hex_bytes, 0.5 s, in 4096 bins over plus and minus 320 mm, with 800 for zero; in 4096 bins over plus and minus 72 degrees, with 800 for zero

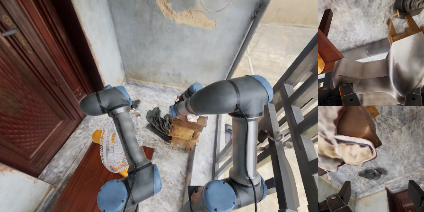R 145 918 759, -28 91 31, -75 0 -66, 80. L -240 1096 802, 55 80 -24, 51 -9 86, 59. Camera 1153, 0 77 63, 100 0 0

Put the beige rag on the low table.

800800800800800800165AB739173B6F784A728C85
